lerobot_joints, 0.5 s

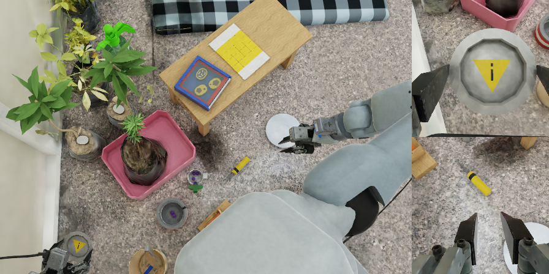R joints -33 -8 -74 108 37 19 -7, 160 -355 181, 33 47 -82, 82 -57 -1, 26. L joints 43 5 37 -111 -48 1 22, 323 299 256, 33 -52 -79, -85 -53 -1, 85. Camera 96 18 1436, 19 -16 -97, -65 -76 0
{"right_j1.pos": -32.9, "right_j2.pos": -8.4, "right_j3.pos": -74.2, "right_j4.pos": 107.8, "right_j5.pos": 36.9, "right_j6.pos": 18.6, "right_j7.pos": -7.3, "right_grip.pos": 25, "left_j1.pos": 42.8, "left_j2.pos": 4.5, "left_j3.pos": 36.9, "left_j4.pos": -110.5, "left_j5.pos": -47.8, "left_j6.pos": 0.5, "left_j7.pos": 22.2, "left_grip.pos": 84}

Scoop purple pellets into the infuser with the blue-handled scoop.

{"right_j1.pos": -32.9, "right_j2.pos": -8.4, "right_j3.pos": -74.2, "right_j4.pos": 107.8, "right_j5.pos": 36.9, "right_j6.pos": 18.6, "right_j7.pos": -7.3, "right_grip.pos": 25, "left_j1.pos": 38.6, "left_j2.pos": -10.7, "left_j3.pos": 33.7, "left_j4.pos": -106.8, "left_j5.pos": -34.2, "left_j6.pos": 13.1, "left_j7.pos": 28.8, "left_grip.pos": 74}
